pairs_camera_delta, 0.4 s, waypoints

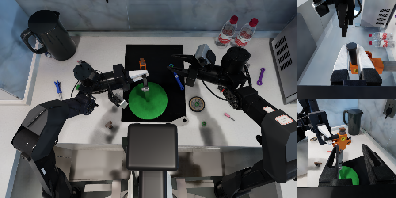R 85 -116 639, -92 -31 23, 38 -87 32, 35. L -13 -84 658, 97 -21 -9, 16 32 93, 10. Camera 929, -1 -32 -95

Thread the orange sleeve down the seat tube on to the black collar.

R: position x=+0 y=-1 z=+0 rotation rx=-0.3 ry=+0.1 rz=+0.1 grip=-1 | L: position x=+13 y=+31 z=+65 rotation rx=-9.1 ry=-4.0 rz=+4.9 grip=-10
